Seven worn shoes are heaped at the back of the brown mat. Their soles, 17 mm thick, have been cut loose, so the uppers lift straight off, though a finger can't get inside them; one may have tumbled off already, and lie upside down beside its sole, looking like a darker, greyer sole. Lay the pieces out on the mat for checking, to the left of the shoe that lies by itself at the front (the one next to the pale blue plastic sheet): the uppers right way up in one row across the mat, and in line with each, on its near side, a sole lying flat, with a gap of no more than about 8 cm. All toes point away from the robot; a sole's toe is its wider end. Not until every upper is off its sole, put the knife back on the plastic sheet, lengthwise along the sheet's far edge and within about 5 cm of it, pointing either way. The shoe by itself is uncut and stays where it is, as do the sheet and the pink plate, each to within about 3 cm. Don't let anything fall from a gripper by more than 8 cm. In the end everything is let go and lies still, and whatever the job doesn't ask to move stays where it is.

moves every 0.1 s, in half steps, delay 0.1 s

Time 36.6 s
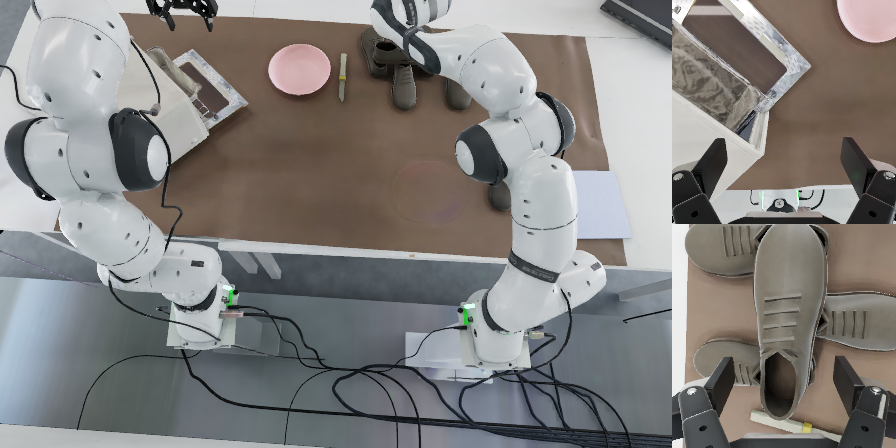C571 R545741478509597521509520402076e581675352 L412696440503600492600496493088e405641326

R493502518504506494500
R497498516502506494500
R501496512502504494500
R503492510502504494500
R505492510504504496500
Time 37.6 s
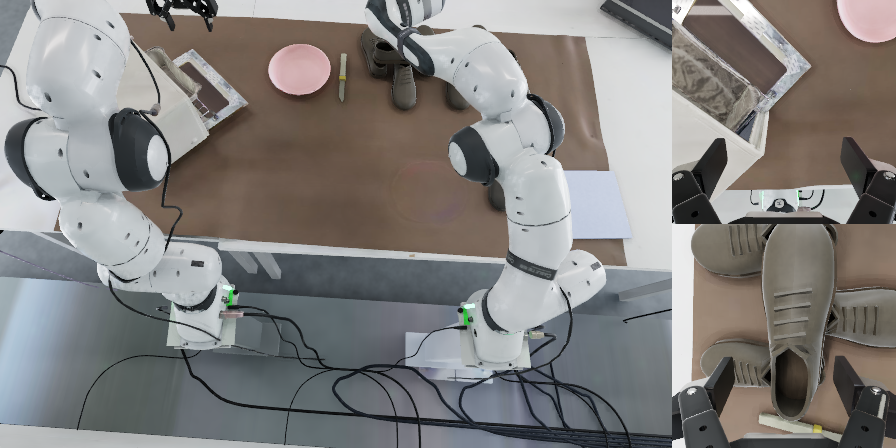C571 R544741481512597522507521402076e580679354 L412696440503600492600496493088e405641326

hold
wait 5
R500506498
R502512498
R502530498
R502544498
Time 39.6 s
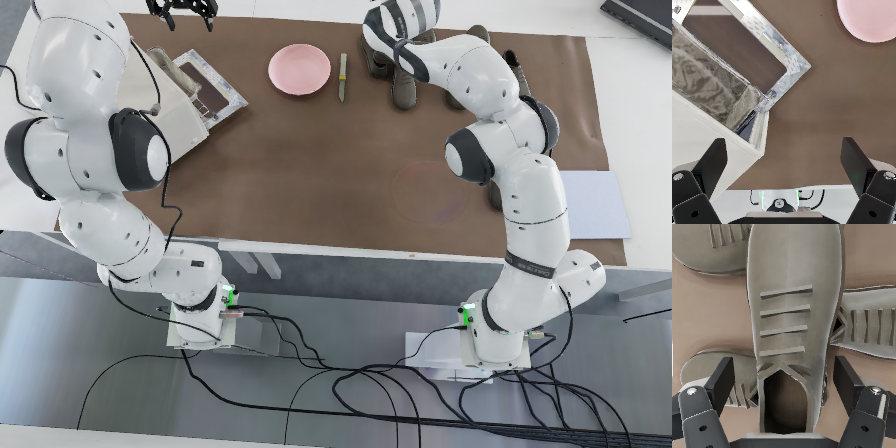C571 R544754481513597521507520402076e579682356 L412696440503600492600496493088e405641326

R502510496
R502506496
R502506496
R502504494
R503502492
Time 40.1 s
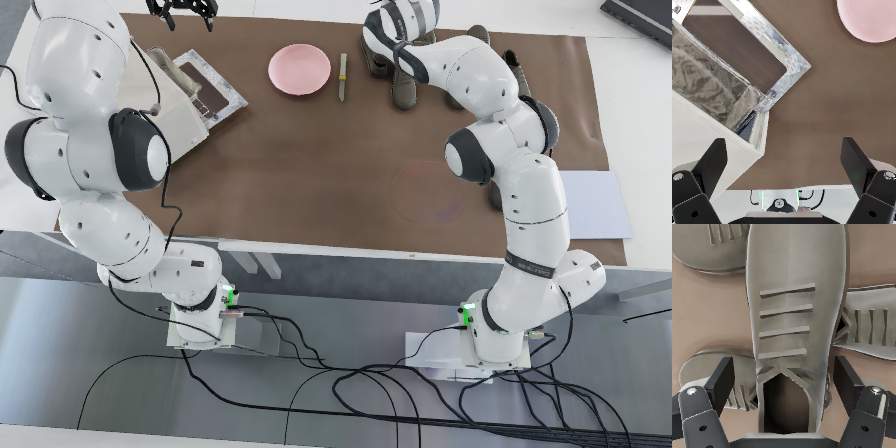C571 R544755482512597522507521403076e579681356 L412696440503600492600496493088e405641326

R503498490
R503494492
R502494494
R502496496
hold
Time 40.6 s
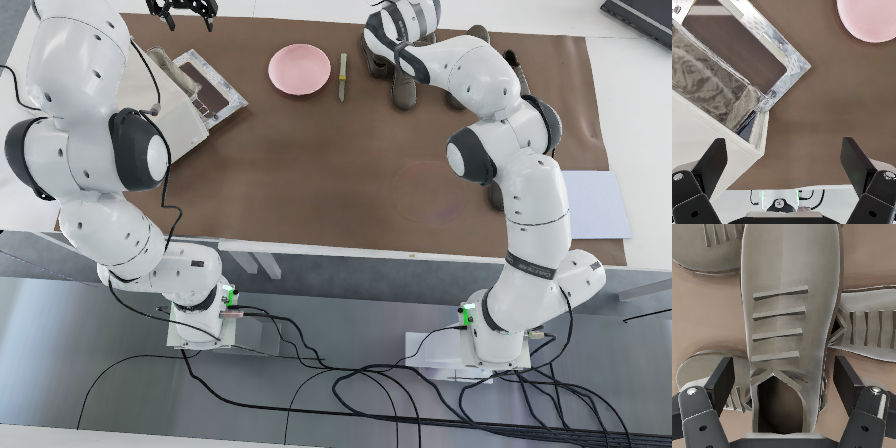C571 R545755481512597522507521402076e579680355 L412696440503600492600496493088e405641326

hold
R498504502
R498502504
R498502504
R498500504
R498500504
R498500504
R498500504
R498500504500500500460
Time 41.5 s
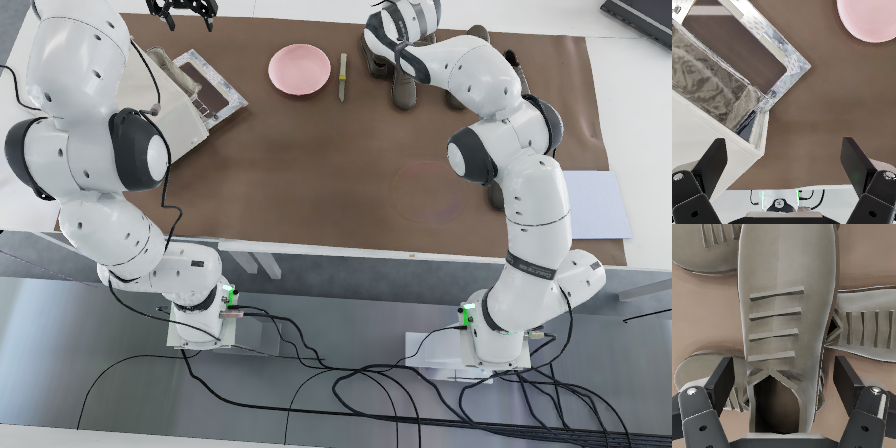C571 R545755480512597521507521402076e580679355 L412696440503600492600496493088e405641326

R498500504500500500460
R498500504500500500460
R498500504500500500460
R500500502498500500460
R498500502498500500460
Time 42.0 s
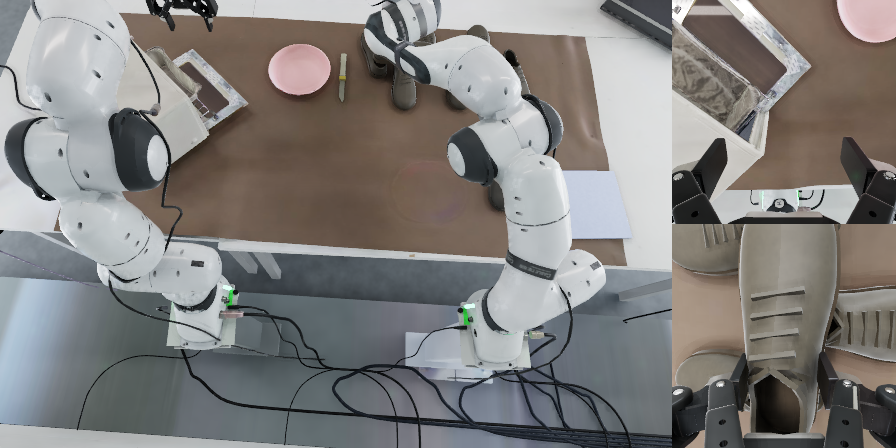C571 R545755480512597522507521402052e579679355 L412696440503600492600496493088e405641326

R500476502498500500460
R500452502
R500454502
R500464502
R500482500
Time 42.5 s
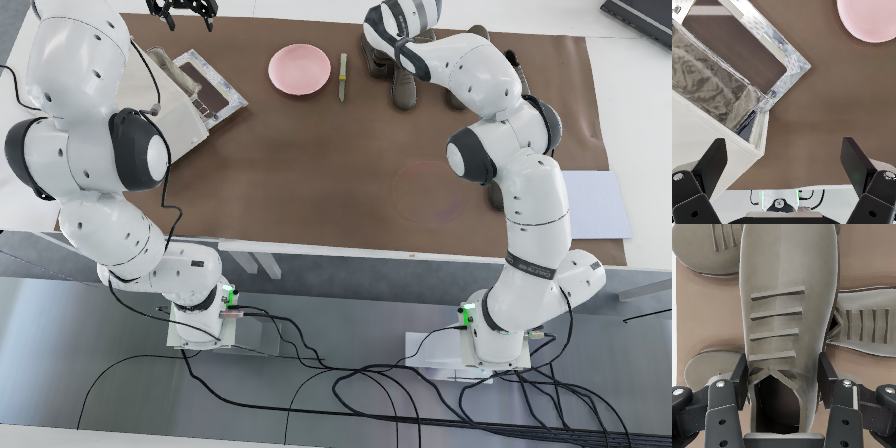C571 R544749481513597522506521402052e579680355 L412696440503600492600496493088e405641326

R500494498
hold
hold
R500496498
R500496500
hold
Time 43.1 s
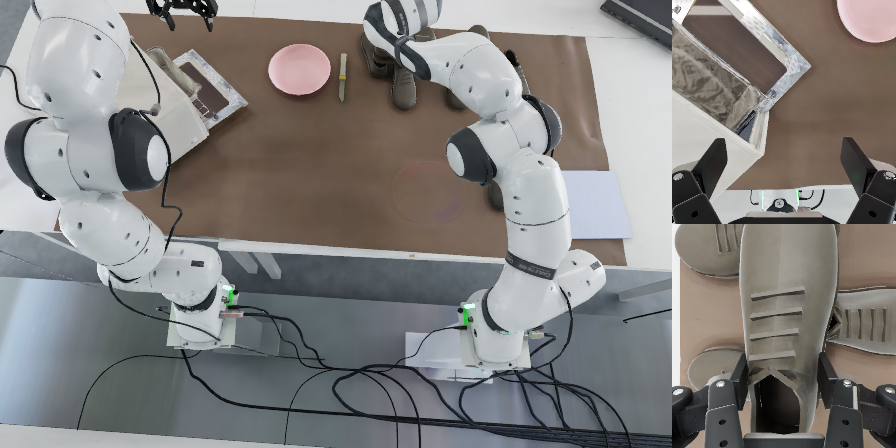C571 R544749481513597521506521402052e579680355 L412696440503600492600496493088e405641326

hold
hold
hold
hold
hold
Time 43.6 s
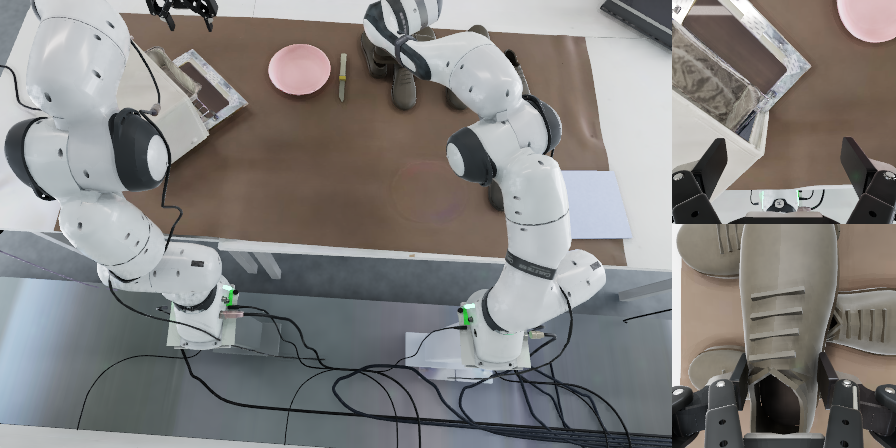C571 R545749481513597521507520402052e579680355 L412696440503600492600496493088e405641326

hold
hold
R496500498
R473506480
R452512463
R452512463
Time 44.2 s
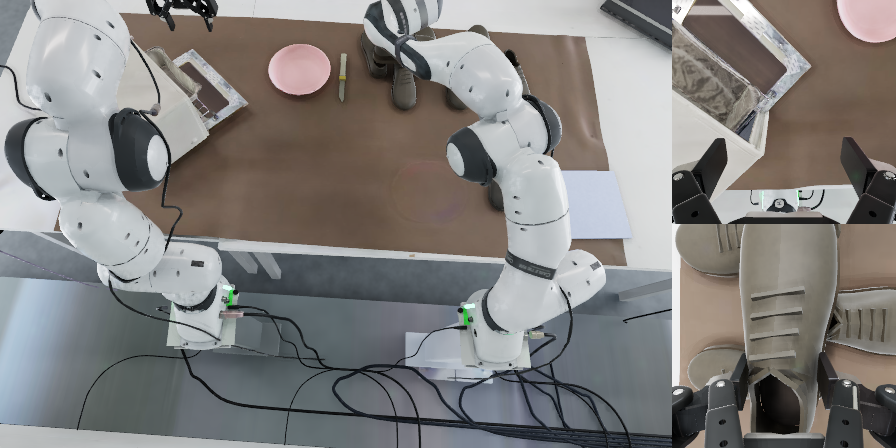C571 R543749480512597521508520402052e579680355 L412696440503600492600496493088e405641326

R441512450500488500490
R434506442500478500490
R438502436500472500490
R437496428500466498490
R439494422498462498490
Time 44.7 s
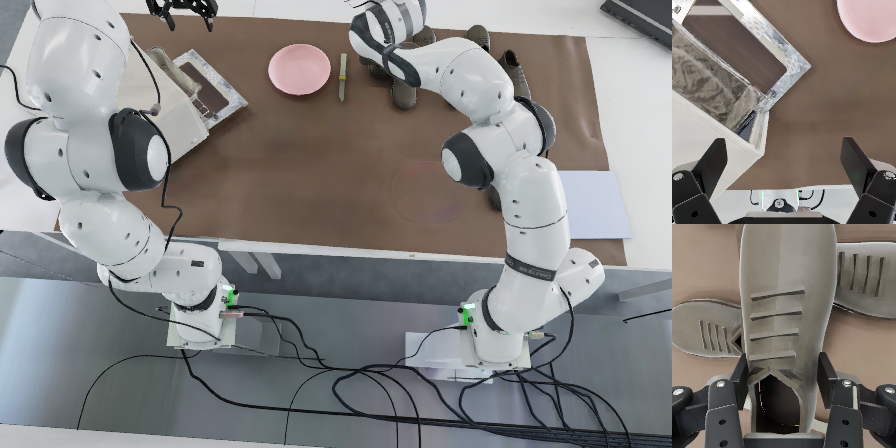C571 R529751474508597521520519404052e576678352 L412696440503600492600496493088e405641326

R445492423500464496490
R443494421500462496490
R443496421500460494490
R447498425502462494490
R445498425502462494490
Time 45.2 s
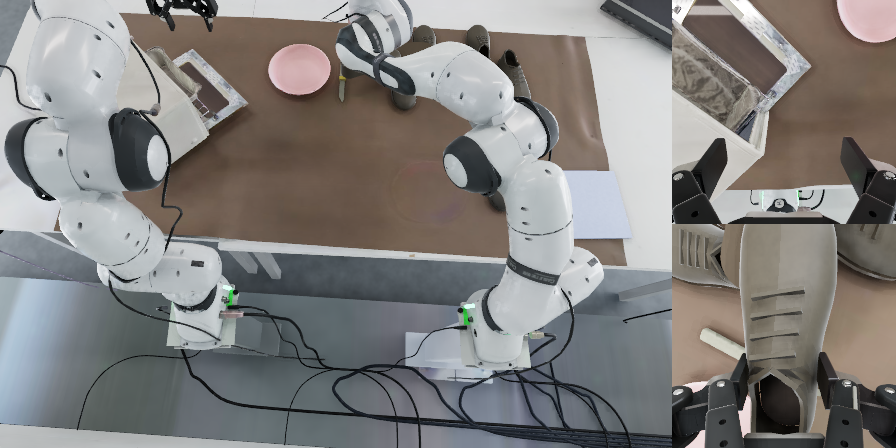C571 R515751463502598520543517411052e574672347 L412696440503600492600496493088e405641326

R443498425502460494490
R449498429504462494490
R447504431503462492490
R447510429505460492490
R449514431505462492490
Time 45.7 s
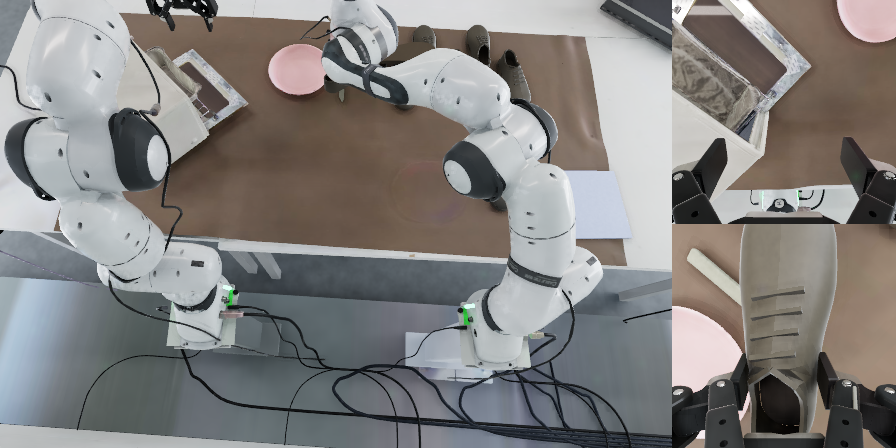C571 R501752452497598518562516423052e572670344 L412696440503600492600496493088e405641326

R447516431505460492490
R445518429503460492490
R448516433506462494490
R446510433506460494490
R444506433506458494490
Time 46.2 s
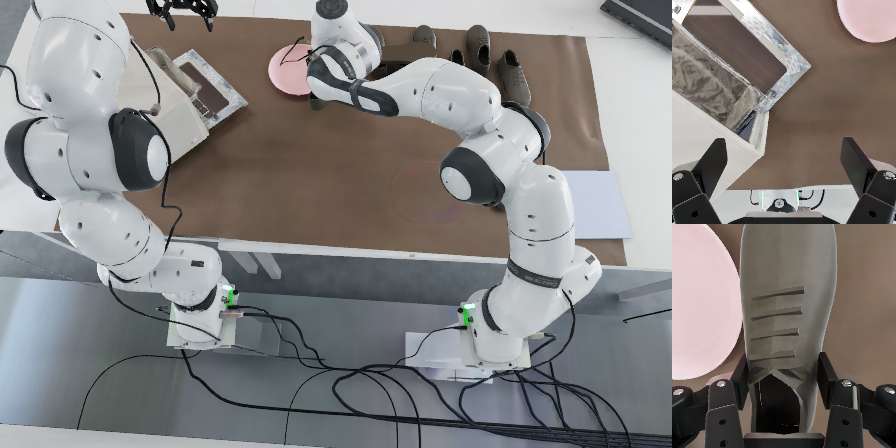C571 R488755442494598516579515440052e569670342 L412696440503600492600496493088e405641326

R446504437505460492490
R444502437507460492490
R440502436507460492490
R442504440505462492490
R440504440505460492490
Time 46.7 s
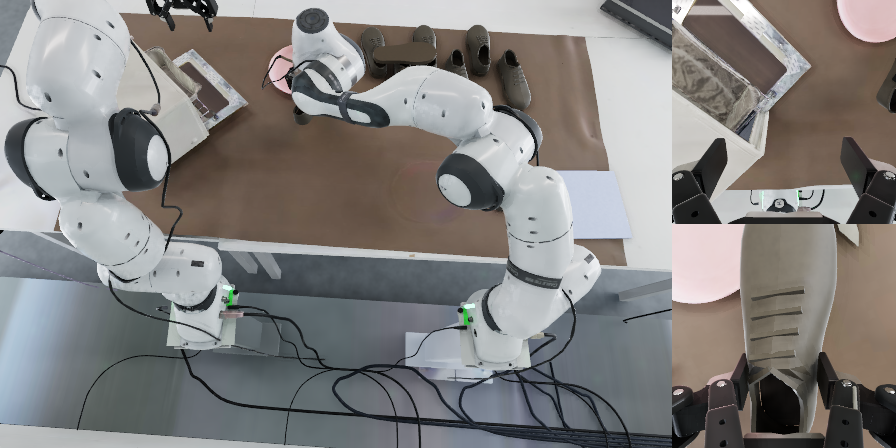C571 R475755431491599514591514462052e566670339 L412696440503600492600496493088e405641326

R438504442505460492490
R441504448505462492490
R435504448505462492490
R431504448506460494490
R431504452506462494490
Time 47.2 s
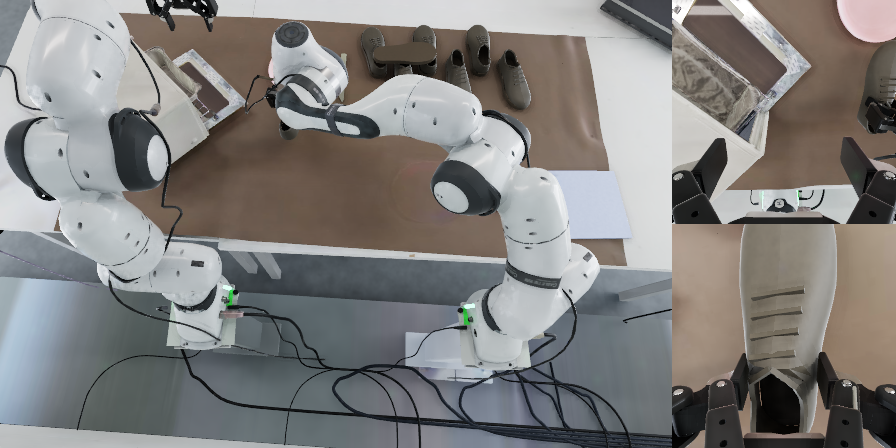C571 R463755419489599511598513485052e563671338 L412696440503600492600496493088e405641326

R431516452508470494490
R431528454508478494490
R433536454508482494490
R450530467506488494490
R471538482506492494490
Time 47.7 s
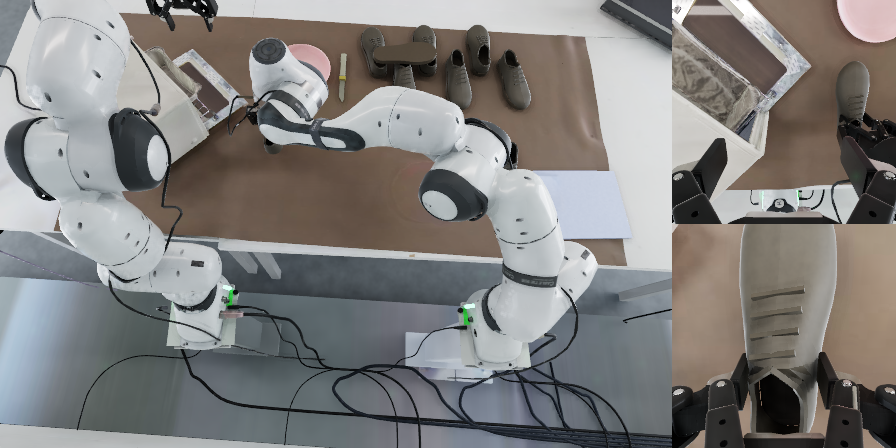C571 R451759410488599510599512499052e557676337 L412697440503600492600496493088e405641326

R488542497508496495490
R496544502508496495490
R496542502508496497490
R496536502508498497490
R498530502508498497490
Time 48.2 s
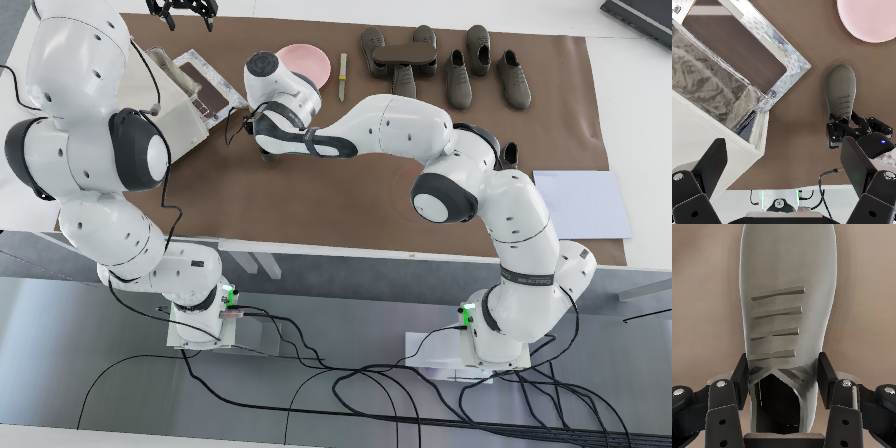C571 R449767409489599509599511500052e555680338 L412697440503600492600496493088e405641326

R500524502510498497490
R500520504510498497490
R500520502510498497490
R500522500510498497490
R500518500508498497490
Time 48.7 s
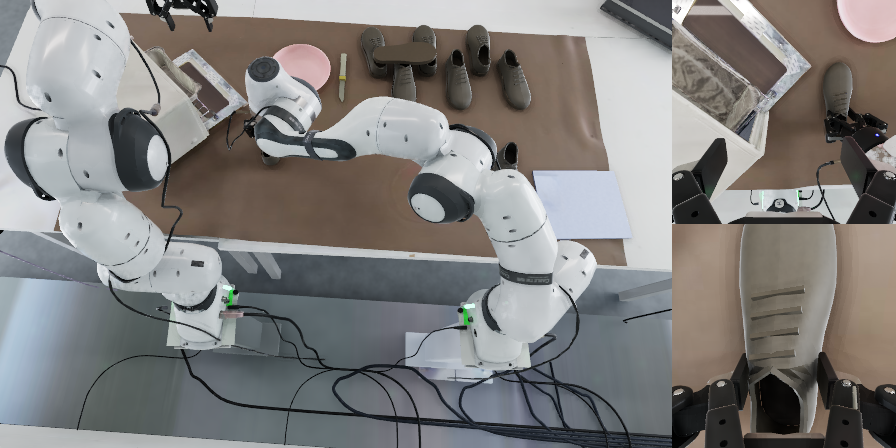C571 R449771410489599509599511500051e554682338 L412697440503600492600496493088e405641326

R500514498508498497490
R502508498508498497490
R500504500510498497490
R500504498510498497490
R500504498510498497490
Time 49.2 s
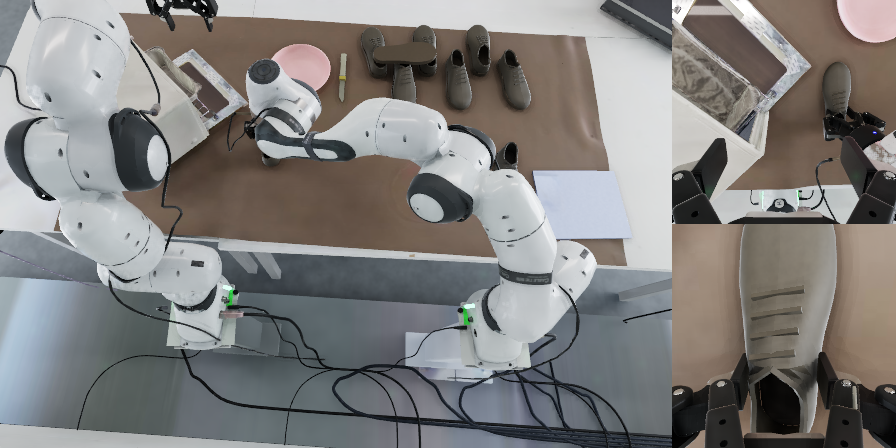C571 R449772410489599509599511501051e554683339 L412697440503600492600496493088e405641326

R502504494506498498490
R501504492
R504500494
R504498496
R504496496
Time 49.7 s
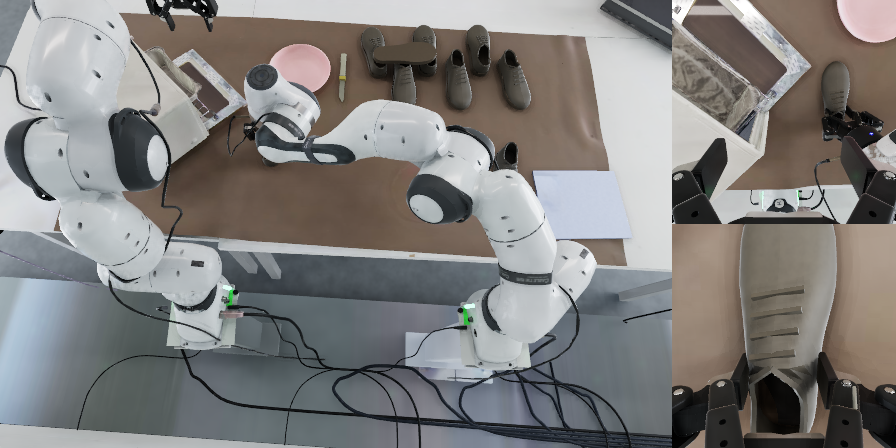C571 R448773410489599512599510503051e554683338 L412697440503600492600496493088e405641326

R506494498
R506494498
R506496498
R504496500
hold
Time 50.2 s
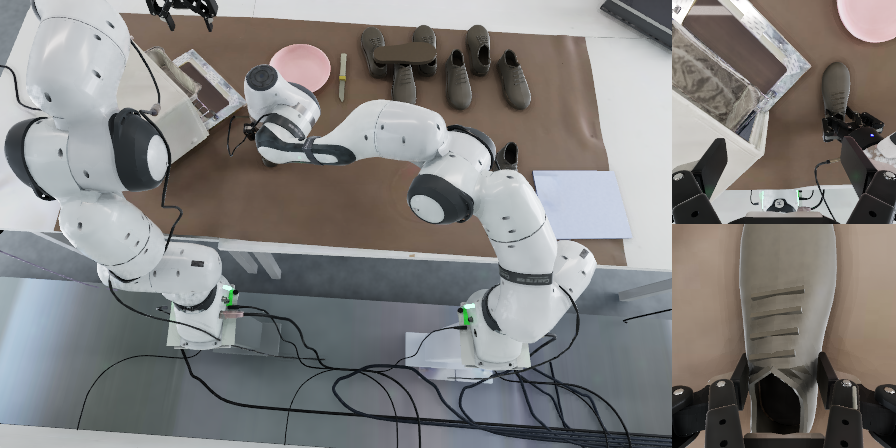C571 R448772409490599512599510502051e554682338 L412697440503600492600496493088e405641326

hold
hold
hold
R502502500500500500535
R502500500500500500535
R500500498500500500535
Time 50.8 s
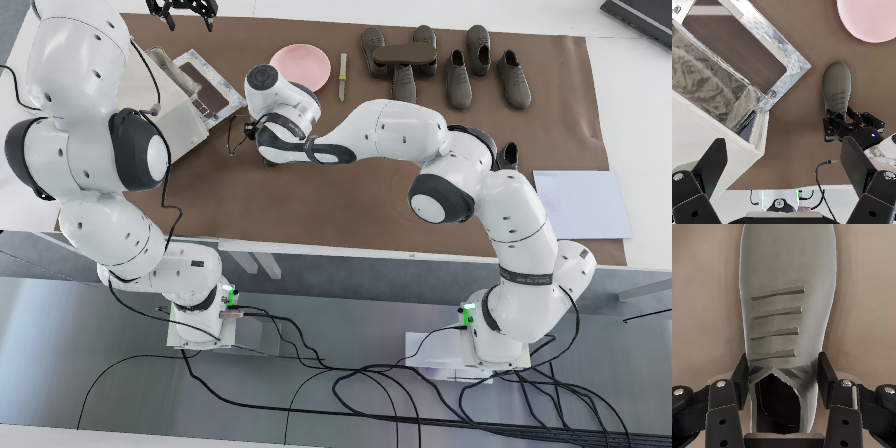C571 R449772410490599512599510502059e554681338 L412697440503600492600496493088e405641326

R500498500500500500527
R519464513500500500515
R536428526
R559426540498510500500
R575440545494518498500
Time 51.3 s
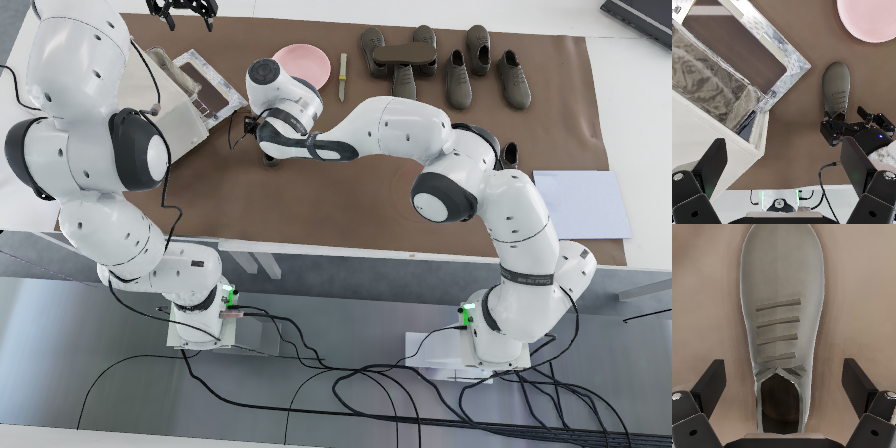C571 R452765414490598514599511499086e556679338 L412697440503600492600496493088e405641326

R577464541492524501500
R575486539488530501500
R571496538486536503500
R564498534486536505500
R562494534486536505500
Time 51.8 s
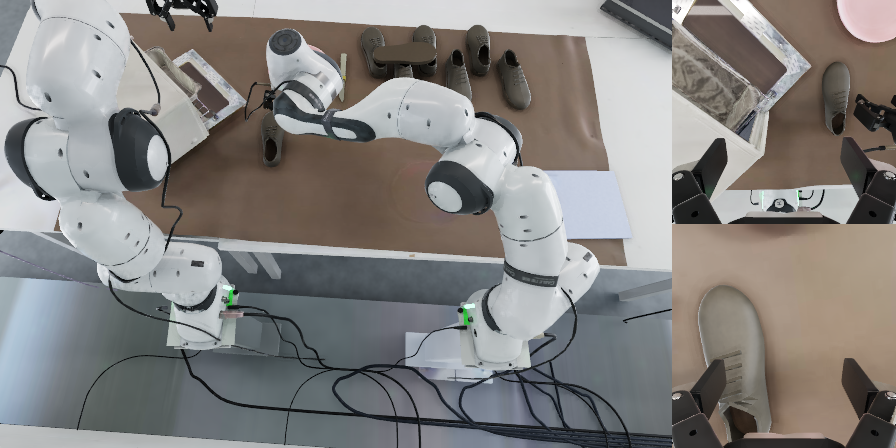C571 R468759425493599514598509481086e563674340 L412697440503600492600496493088e405641326

R564490534486538507500
R560488532486536507500
R562486534486538507500
R562486536488538507500
R558488534488536507500
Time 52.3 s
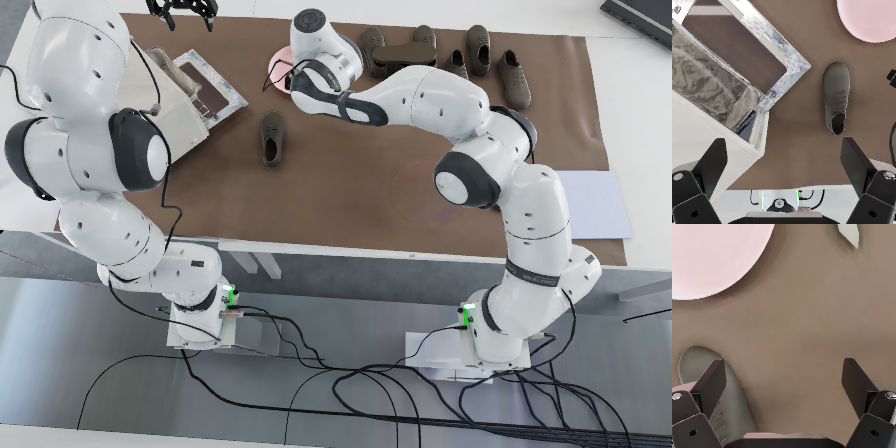C571 R482757435495599511590510458086e567672342 L412697440503600492600496493088e405641326

R558488536489536509500
R558490536489538509500
R554490537489536511500
R556488536489538511500
R557486538489538511500
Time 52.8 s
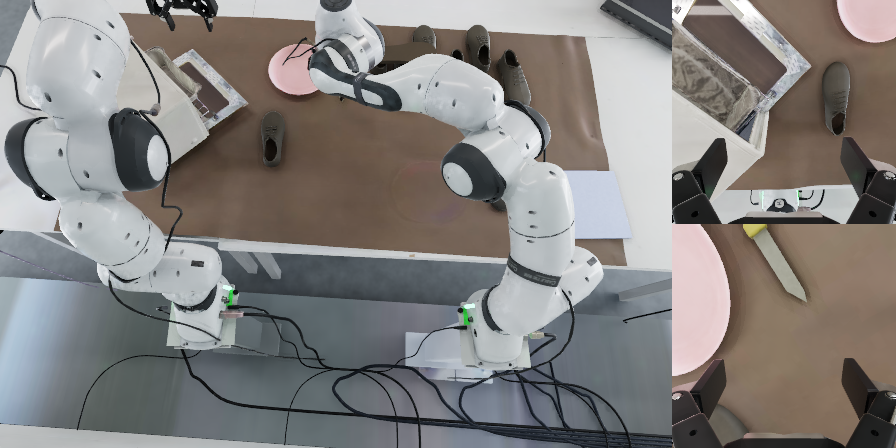C571 R496755445495599510577510437086e572671344 L412697440503600492600496493088e405641326

R552486537489536511500
R551484541491536511500
R551484545491538513500
R545484545491536513500
R545482549491536513500
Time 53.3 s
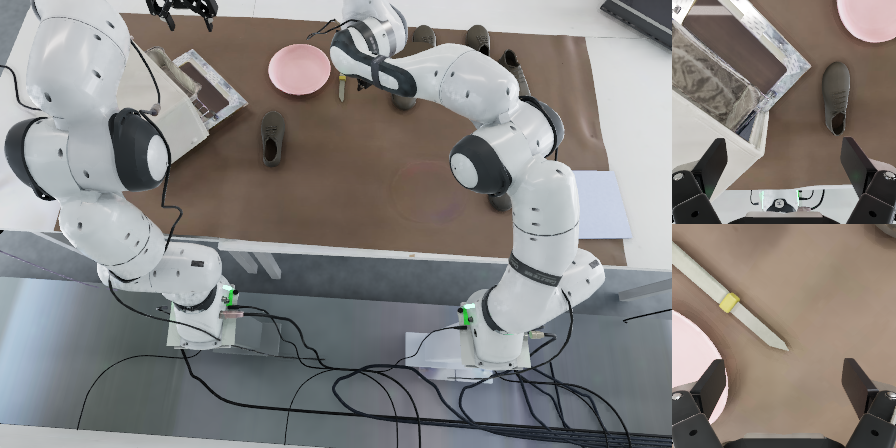C571 R511753453494599508559510420086e577670347 L412697440503600492600496493088e405641326

R545482551493536512500
R539484552493534514500
R540486556493536514500
R540488558493536514500
R536490558495534514500
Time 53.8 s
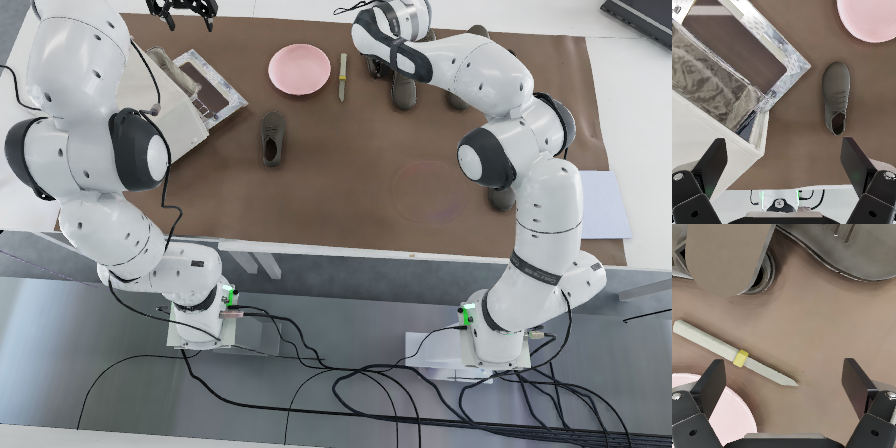C571 R525750462492599508537510408086e581670349 L412697440503600492600496493088e405641326

R536492562495534514500
R536494564497536514500
R534494564497534514500
R513498547497522514500
R505502542497514512500
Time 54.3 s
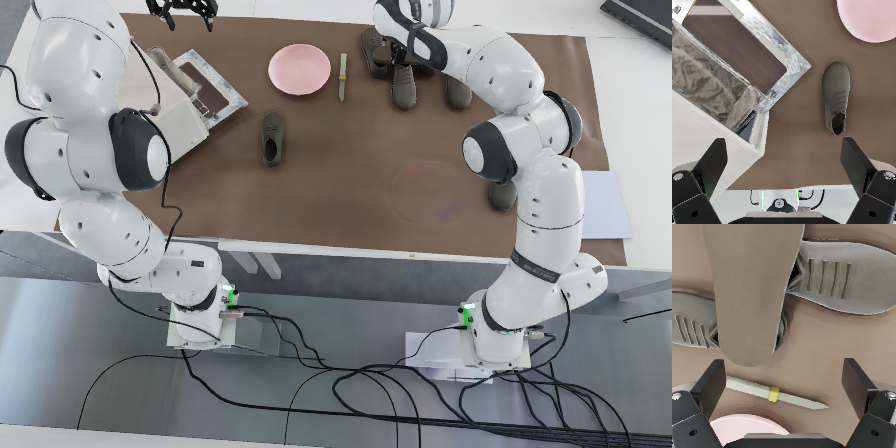C571 R538747471490599509515511402086e585673352 L412697440503600492600496493088e405641326

R500504538497510510500
R500504538499508510500
R498504538499506510500
R496506534499504510500
R490504529499502510500
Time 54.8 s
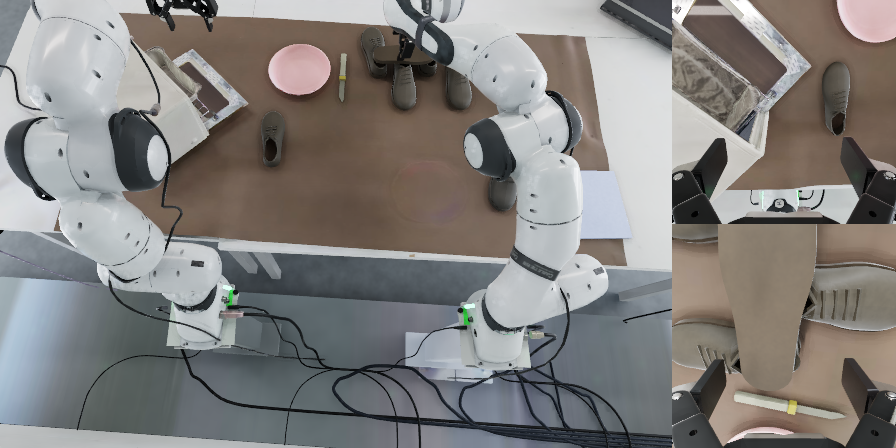C571 R544748476490599510509511401086e587676355 L412697440503600492600496493088e405641326

R488504527499502510500
R486504525499500508500
R485504523499500508500
R485504523499500508500
R481504521499500510500
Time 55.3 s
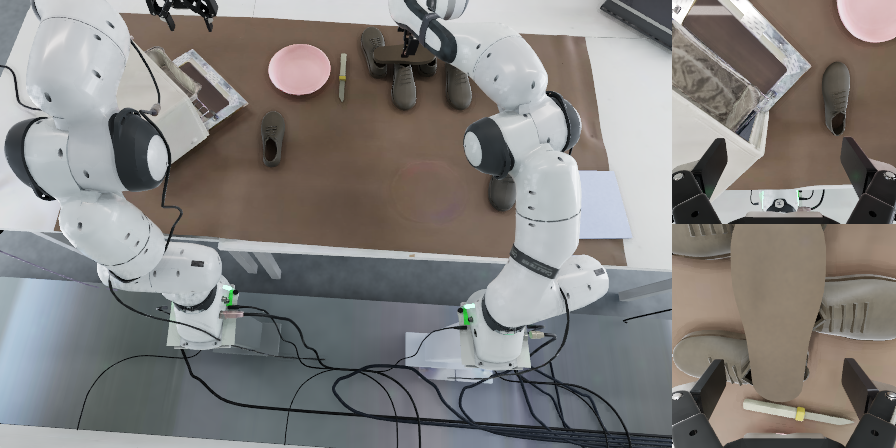C571 R547748478490599510507511401086e588678357 L412697440503600492600496493088e405641326

R477504518499500510500
R475504514499498510500
R473504512499498508500
R473504510499498508500
R471504510499498508500
